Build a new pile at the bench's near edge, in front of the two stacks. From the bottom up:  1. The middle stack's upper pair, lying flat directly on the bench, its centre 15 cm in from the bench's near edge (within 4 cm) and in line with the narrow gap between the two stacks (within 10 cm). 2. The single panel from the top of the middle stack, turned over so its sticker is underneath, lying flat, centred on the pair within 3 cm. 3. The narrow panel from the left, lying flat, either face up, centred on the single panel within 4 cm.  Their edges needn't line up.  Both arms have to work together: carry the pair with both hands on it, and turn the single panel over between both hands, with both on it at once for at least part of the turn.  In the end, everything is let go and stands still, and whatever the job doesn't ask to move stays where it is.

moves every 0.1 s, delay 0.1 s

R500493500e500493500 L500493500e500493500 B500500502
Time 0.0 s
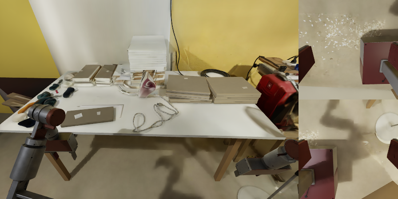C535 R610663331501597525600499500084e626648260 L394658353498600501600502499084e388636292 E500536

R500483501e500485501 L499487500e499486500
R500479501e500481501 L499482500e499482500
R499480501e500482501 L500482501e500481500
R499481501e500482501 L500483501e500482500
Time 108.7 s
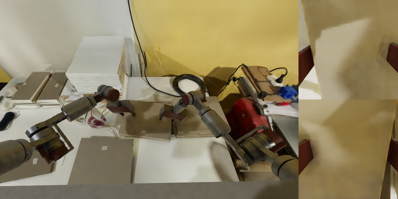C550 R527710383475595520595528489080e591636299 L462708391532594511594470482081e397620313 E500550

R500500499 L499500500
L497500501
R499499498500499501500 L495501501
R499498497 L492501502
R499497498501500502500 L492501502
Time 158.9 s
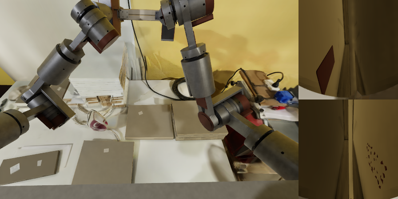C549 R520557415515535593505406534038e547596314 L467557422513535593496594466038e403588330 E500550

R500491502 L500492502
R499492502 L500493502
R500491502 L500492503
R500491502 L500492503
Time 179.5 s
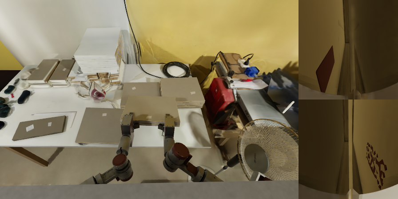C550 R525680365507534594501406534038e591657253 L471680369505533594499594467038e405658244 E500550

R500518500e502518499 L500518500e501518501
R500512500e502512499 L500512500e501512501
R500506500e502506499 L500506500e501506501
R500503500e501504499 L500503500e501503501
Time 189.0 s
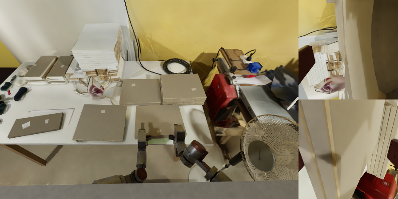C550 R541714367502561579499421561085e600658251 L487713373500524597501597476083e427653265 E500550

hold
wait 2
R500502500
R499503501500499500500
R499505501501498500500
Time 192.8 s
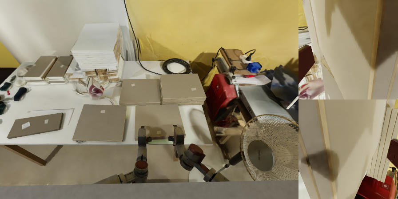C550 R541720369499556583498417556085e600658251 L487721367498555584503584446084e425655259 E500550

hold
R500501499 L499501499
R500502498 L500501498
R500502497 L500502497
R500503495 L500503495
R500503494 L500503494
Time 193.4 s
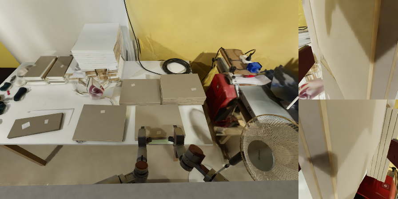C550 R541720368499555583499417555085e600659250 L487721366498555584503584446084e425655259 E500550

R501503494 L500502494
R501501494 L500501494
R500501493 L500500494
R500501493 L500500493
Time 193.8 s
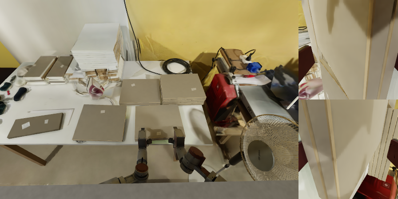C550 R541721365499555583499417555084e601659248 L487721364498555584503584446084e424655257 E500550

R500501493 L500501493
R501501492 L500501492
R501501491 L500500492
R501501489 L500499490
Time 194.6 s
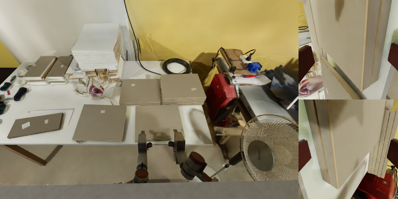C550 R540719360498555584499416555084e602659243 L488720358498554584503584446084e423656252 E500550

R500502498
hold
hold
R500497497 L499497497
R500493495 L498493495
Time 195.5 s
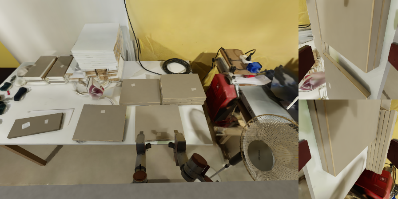C550 R539712355500557582502418557084e600659240 L485712353497556583506583444084e421657245 E500550

R471487494487514515500 L463487491486487485500
R466490497484517518500 L457490493483484482500
R463490497483518519500 L455490494482483481500
R464489497483518519500 L455489494482484481500e478503508
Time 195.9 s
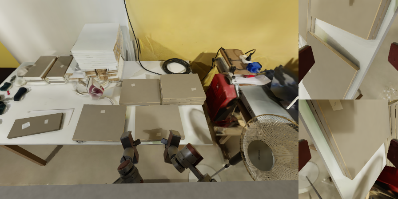C550 R527707352502573568533435568084e584657242 L469707350497573569536565433084e417658238 E500550

R464490497484517518500e461489525 L456489494482484481500e472503517
R463491497484517518500e468488529 L455489496483484481500
R464494498483517518500 L456493494483484481500
R463497497483517519500 L456496493483484481500e477500515
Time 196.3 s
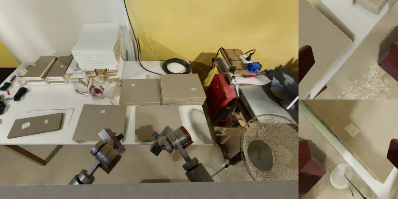C550 R512704350496587548565466567084e567653251 L450703346507588547567531432084e409659241 E500550

R463501495484517519500e482489525 L457499494483484481500e472500517
R464504494484517518500e492492527 L455501495483484482500
R466505496483517517500 L456502494483483482500
R466505496483517518500 L456502494483484481500
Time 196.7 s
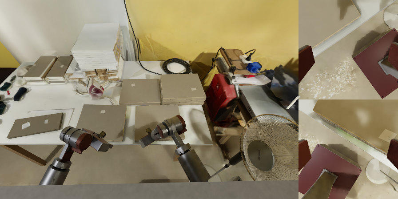C550 R497705348481594528586502551084e559647260 L432703342524593527585493448084e400658246 E500550

R464504495484517519500e494493516 L456502494483484481500
R464504495484517519500e501496517 L455502494483484481500
R468505496485516517500 L459501494484485482500
R470504496485515516500 L461500495485485484500
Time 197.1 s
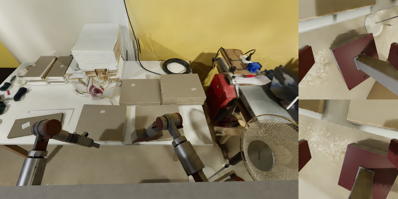C550 R482707346461591513591536522084e555644266 L413705339545588511587458475084e392656252 E500550

R477502496489511512500e504500510 L472500497489489488500
R485502498493507507500e511504511 L481500499493493492500
R495503500497503503500 L491501500496497497500
L497500500
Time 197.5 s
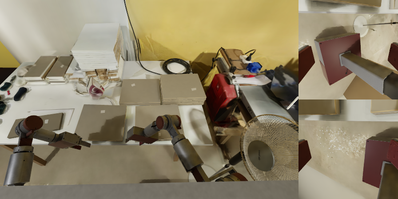C550 R473707344449586507586551503084e555643269 L403705337557582506582443494084e386654256 E500550

hold
hold
B505502500
B509504500
B514506500
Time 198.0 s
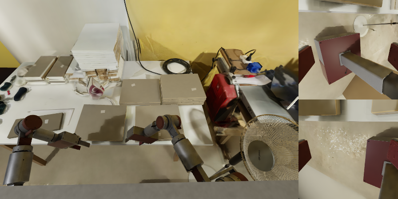C550 R473707345448585507586552502084e555643270 L402705337557582506582443495084e385654257 E500550

B517508500
B518509500
B518509500
B518509500
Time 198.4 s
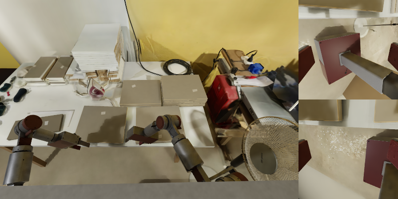C550 R472708340448585506586552503084e555644266 L401705332557582506582443496084e385655252 E500550

B518509500
B518509500
B518509500
B518509500
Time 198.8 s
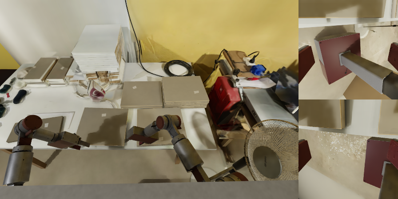C550 R472707339448585507586552502084e554643264 L401704332557582505582443495084e383654252 E500550

B518509500
B518509500
B518509500
B518509500
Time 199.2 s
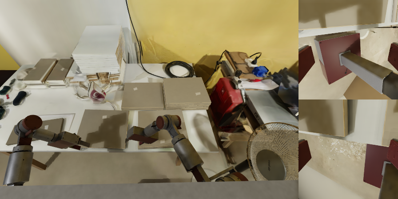C550 R471705341448585507586552502084e553641266 L400703334557582506582443495084e383652254 E500550

B518508500
B518508500
B518509500
B518509500
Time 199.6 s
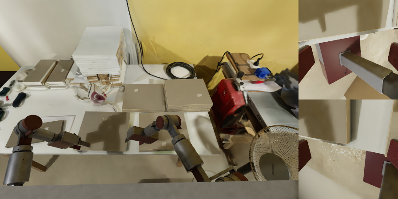C550 R476707339448585506586552503084e559643266 L405705331557582506582443496084e389654251 E500550

B518509500
B518509500
B518509500
B518509500
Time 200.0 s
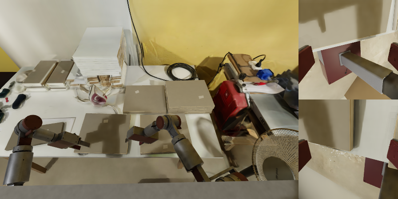C550 R472706340448585506586552502084e555642266 L401704333557582506582443495084e385653252 E500550

B518509500
B518509500
B518509500
B518509500
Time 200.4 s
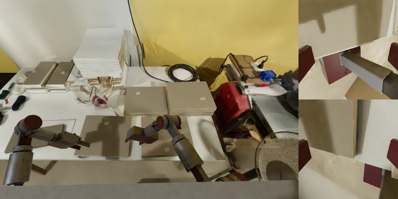C550 R471702341448585507586552502084e553638266 L400700334557582505582443495084e383649254 E500550

B518509500
B519509500
B519509500
B519509500
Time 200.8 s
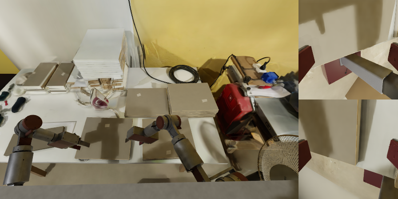C549 R471708343448585507586552502084e554644268 L401705335557582506582443495084e384655255 E500550

B518509500
B518509500
B518508500
B518508500
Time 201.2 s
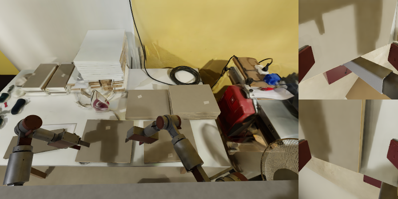C550 R472709339448585506586552503084e556645265 L402707331557582506582443496084e386656250 E500550

B518509500
B518509500
B518509500
B518509500
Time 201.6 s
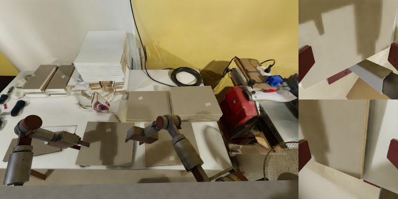C550 R475703340448585506586552502084e558639266 L405701333557582506582443495084e388650252 E500550

B518509500
B518509500
B518509500
B518509500
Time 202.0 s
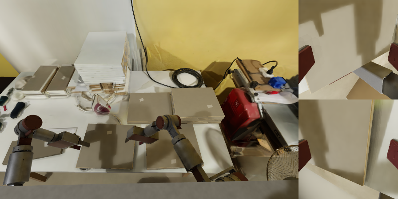C550 R466704338448585507586552502084e549640263 L396702330557582505582443495084e378651250 E500550

B518509500
B518509500
B518509500
B518509500
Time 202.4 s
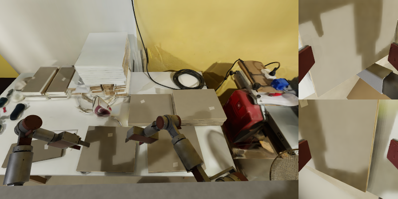C550 R475707338448585507586552502084e557643263 L404704331557582506582443495084e387654251 E500550

B519509500
B519509500
B519509500
B518509500
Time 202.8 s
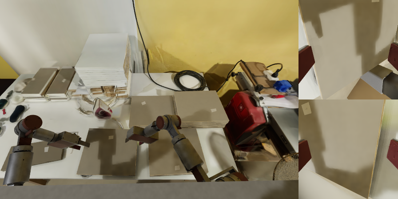C550 R473707338448585507586552502084e556642262 L403704330557582506582443495084e386654250 E500550

B513506500
B509504500
B505502500
hold
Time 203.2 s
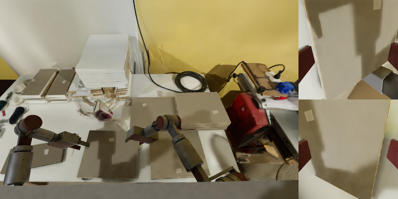C550 R473707341448585506586552502084e556643266 L403704333557582506582443495084e386654253 E500550

hold
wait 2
R499504498500500499500 L500505499
R498508496501500498500 L501508498501500499500
R497515494501500498500 L501514496
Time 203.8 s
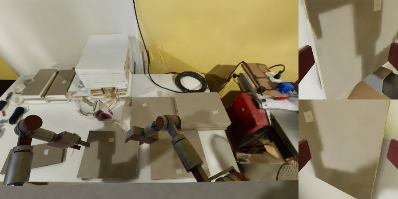C549 R472704338449586507586551503084e555639263 L401701330557582506582443495084e384650249 E500550

R496521491501500497500e511506504 L501519495
R496522491501500497500e513506506 L501521495501501500500
R498522493501500497500 L501520496
R499520494500500497500 L501519497
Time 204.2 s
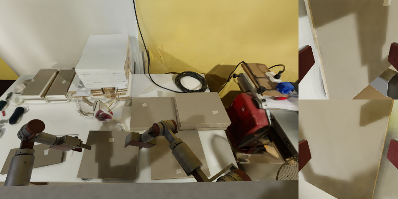C549 R470712334452588508588548503084e557641263 L401709329558581507582443493084e384651247 E500550

R499518495 L501518499
R498514497e507502507 L501515500
R499511499e509502509 L500511500
R500508501 L500509500
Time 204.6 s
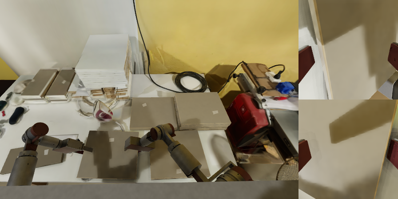C549 R469719331454589508589546503084e558641264 L401715328558581507582443493084e385651246 E500550

R501507500 L501507500
R500505500 L501505500
R500504500e506501507 L500504500
R499502498e509503506 L501502500
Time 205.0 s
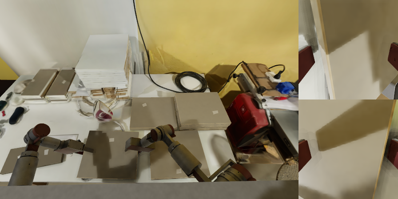C549 R469722331454589508589546503084e559641265 L402718328558581507582443493084e385651246 E500550

R499500498501500501500 L503501500
R497499495501500503500 L505500500
R497499493500500505500 L507500500
R497500491500499505500 L508501500
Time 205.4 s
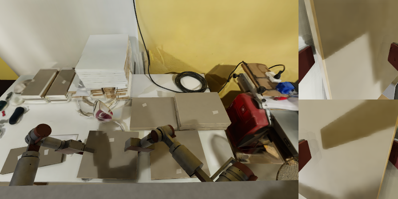C549 R468721331452587509587548504084e562642266 L403718328558581507582442493084e386651246 E500550

R496500492500500504500e512506498 L508501499
R497500493500500503500e512505501 L506500499
R499500496500499503500 L504500500
R499500498
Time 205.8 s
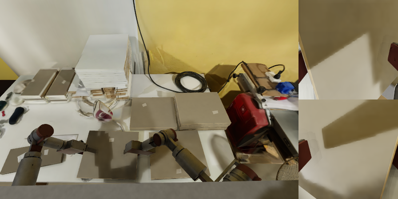C549 R468721327447584508585553504084e566644264 L405718328557582507582443493084e387651246 E500550

hold
hold
hold
R500498500 L500499500499500500500
R500495500499500501500 L500497500498500499500
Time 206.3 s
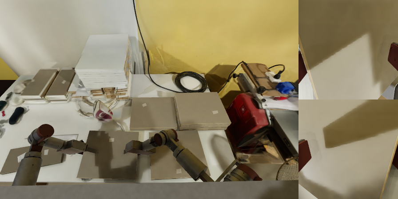C549 R468721328446584508584554504084e567645264 L406718328557582507582443494084e388651246 E500550

R501491500497500502500 L500495501497500499500
R501487501496500503500 L499493502496500499500
R500486501496500504500e509500511 L499492501496500499500
R500486501495500504500e509500512 L500492501495500498500
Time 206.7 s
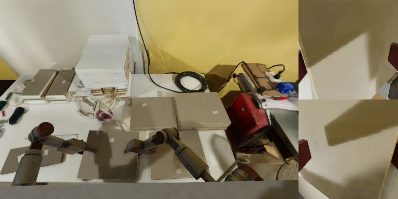C549 R468718327444582504583556501084e568645265 L406717327559581503581441496084e387651248 E500550

R501485502497500507500 L500490501496500496500
R501483501498500511500 L499487501498500494500
R502481500499500517500 L498484500499500491500
R502480499500500522500 L498481499499500489500
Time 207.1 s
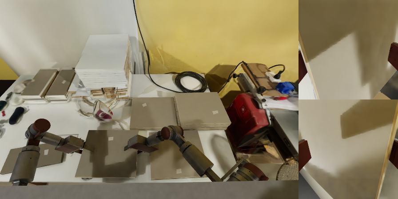C549 R469711328433574501574567500085e573646265 L405712327564577499577436499085e384650252 E500550

R503481498500501523500 L499480499499500488500
R503481498499501522500 L500480499499500487500
R505481498499501520500e511505489 L499480500499500484500
R506482497499501519500e508504490 L499480499500500481500
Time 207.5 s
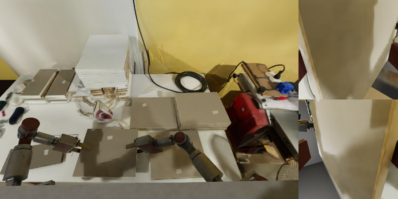C549 R470703327413549501549587500085e579650258 L405704327578563499563422500085e380648255 E500550

R508483497500500518500 L499479499500500478500
R508482497500500518500 L498479499499500477500
R509483498499500518500 L498479500499500478500
R509484498499501517500 L498480499499500478500
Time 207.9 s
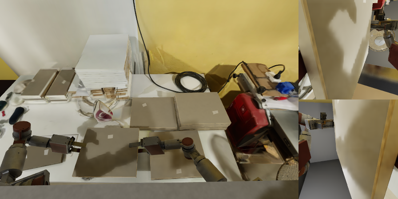C549 R473696325403524501524597500085e580651255 L405696326594535498535406500085e374644262 E500550

R511487497499501515500 L501484499499500478500
R513490497500500513500 L504487499499500478500
R511494498500500509494 L504490500499500485494
R508496499499500505494 L503492502499500492494
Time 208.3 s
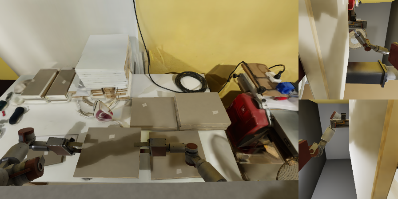C549 R478691324400504501504600500084e580650255 L406690324600505498505400500084e367636274 E500550

R506498500500500502488 L503496501500500497488
R504498500500500501488 L502497502500500499488
R503498500500500500488 L503499499501500500488e506508492
R503498500500500500488 L503498500500500500488e507509490
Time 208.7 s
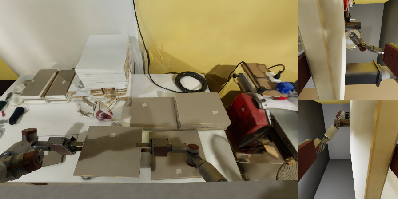C549 R480690324400501501501600500070e580650255 L408689325600500498500400500070e366633279 E500550

R504499500500500500488 L503499499500500500488
R504499500500500500488 L503498499500500499488
R503498500500500500488 L503498500500500499488
R503498500500500500488 L503498500500500500488
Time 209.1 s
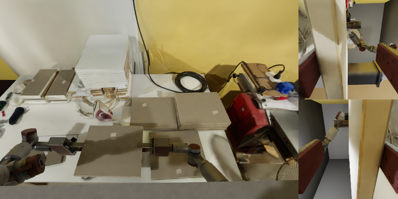C549 R481689324400502501502600500053e581651254 L409688324600500498500400500054e368636276 E500550

R503499500500500500488 L503499500500500500488
R502499500500500501488 L502499499500500500488
R501500500500500501488 L500499499500500500488
R500500500500500500488 L500500500500500500488
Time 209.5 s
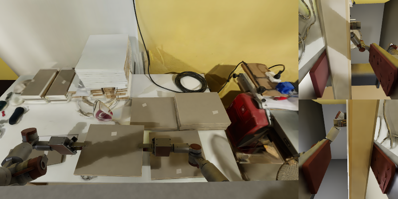C549 R482689324400501501501600499037e582651254 L410688325600500498500400500038e370637274 E500550

R500499500500500500488 L500500500500500500488
R500499500500500500488 L500500500500500500488
R500500500500500500488 L500500500500500500488
R500500500500500500488 L500500500500500500488
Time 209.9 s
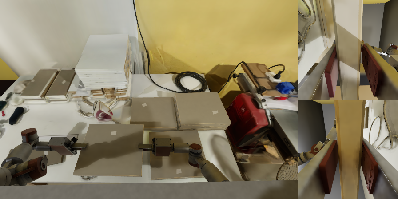C549 R482689324400501501501600500021e582651254 L410688324600500498500400500022e370638274 E500550

R500500500500500500489 L500500500500500500489
R500500500500500500494 L500500500500500500490
R500500500500500500494 L500500500500500500494
R502500500496500500494 L502500500495500500494
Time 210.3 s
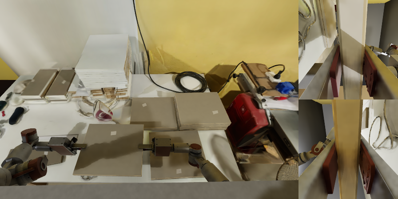C549 R482688324400501501501600500019e582651254 L410688324600500498500400500019e370638273 E500550

R504499500491500500504 L504499500491500500494
R509496501484500501500 L508496500484500500504
R512495501478499501500 L511494500478500501500
R515494501475499501500 L513494500476500501500
